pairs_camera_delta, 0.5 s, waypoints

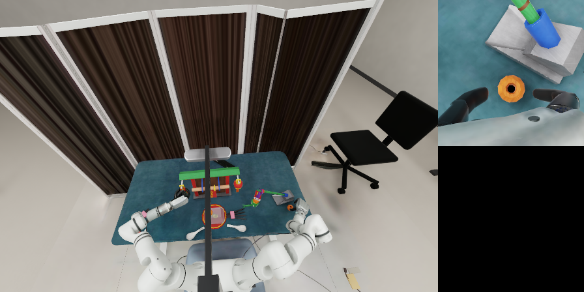R 529 429 1216, -33 35 87, 68 -55 48, 55, tips 0 94 122, -9 138 139, -14 82 80, -29 82 69, -48 84 66. L -241 286 1127, -5 -52 85, 100 -8 0, 33, tips -4 96 113, 14 123 138, 14 82 76, 29 81 63, 47 85 58. Camera 1255, -4 -69 -73

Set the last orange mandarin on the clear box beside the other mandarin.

R: position x=+0 y=+0 z=+0 grip=+6 thumb thumb_x=+0 thumb_y=+0 thumb_z=+0 index index_x=+0 index_y=+0 index_z=+0 | L: position x=-1 y=+0 z=+10 rotation rx=+0.0 ry=-0.1 rz=-0.3 grip=-33 thumb thumb_x=+0 thumb_y=+0 thumb_z=+0 index index_x=+0 index_y=+0 index_z=+0 middle middle_x=+0 middle_y=+0 middle_z=+0
